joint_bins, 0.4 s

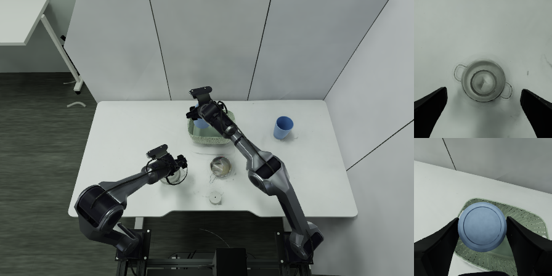R joints 41 137 -133 -19 56 29, 499 52 196, 61 19 -77, 31 -95 0, 61. L joints -38 93 -47 27 44 -83, 274 189 91, 30 17 -94, 48 -87 0, 99. Camera -84 10 1015, 48 2 -88, 2 -100 -1

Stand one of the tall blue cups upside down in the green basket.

128 126 166 117 94 145 53 134 146 135 141 105 116 174
